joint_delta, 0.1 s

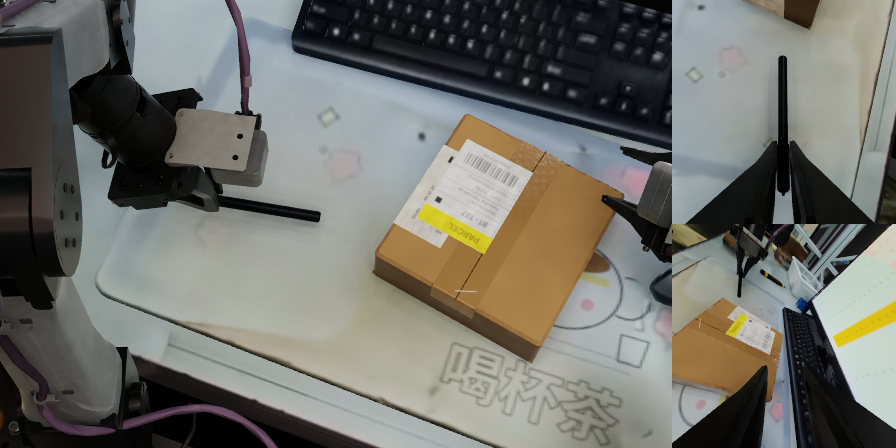R joints -2 92 45 -6 -65 -91, 331 -89 141, 28 90 -34, 80 -2 60, 36. L joints 22 96 51 -52 26 101, 247 250 42, 6 -44 -89, -98 -20 3, 12. Camera -107 -2 881, 40 15 -91, 34 -94 0

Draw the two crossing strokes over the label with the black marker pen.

R501491512497482505500 L500520478542549503488
